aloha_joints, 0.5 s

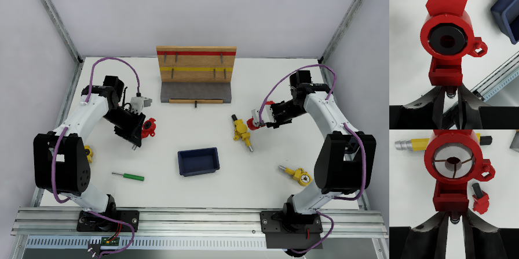R joints -1 93 71 -58 -31 -110, 336 -251 116, 16 51 -85, 90 28 34, 17. L joints -5 90 68 -63 28 25, 248 218 110, 1 -46 -89, -51 -77 39, 17. Camera -174 16 938, 50 0 -87, 1 -100 0
[-0.087, 1.574, 1.182, -1.108, 0.480, 0.431, 0.19, -0.014, 1.618, 1.234, -1.010, -0.543, -1.922, 0.19]

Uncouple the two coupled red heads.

[-0.043, 1.772, 1.359, -1.129, 0.231, 0.488, 0.00, -0.064, 1.710, 1.282, -1.108, -0.287, -1.957, 0.00]
